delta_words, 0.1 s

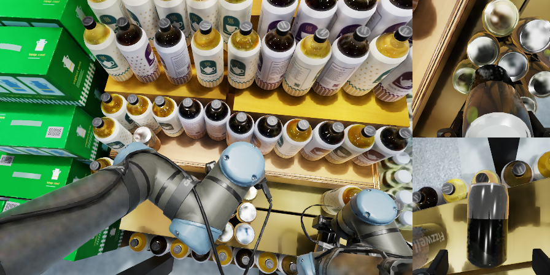R 340 838 -45, 9 96 -25, -93 17 33, 88. L -26 699 72, -17 98 -7, 38 0 -93, 64. Camera 950, -7 94 33, 100 8 0

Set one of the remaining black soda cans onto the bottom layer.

R right 5 down 46 near 11 cw 2 close 1 L left 1 down 21 tipaway 0 close 40
